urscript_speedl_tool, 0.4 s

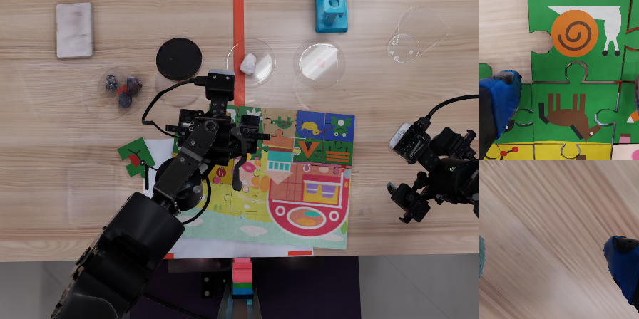R 268 771 72, -24 95 20, 63 -1 78, 66. L -33 831 151, 3 97 26, 100 -1 -9, 61. Camera 848, 0 99 11, 100 0 0

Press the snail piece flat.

speedl(in_tool([0.000, 0.000, 0.000, 0.00, 0.00, 0.00]), a=5) # right
rq_move(76) # right
speedl(in_tool([0.019, 0.002, -0.005, -0.01, 0.01, -0.02]), a=5) # left
rq_move(151) # left
